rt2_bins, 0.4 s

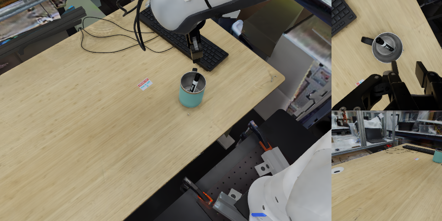R 421 -78 281, -16 -13 -98, -85 53 7, 32. Camera 117 286 842, 35 -29 -89, -64 -77 0

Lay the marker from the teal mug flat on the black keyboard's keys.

0 127 125 102 116 128 187 163
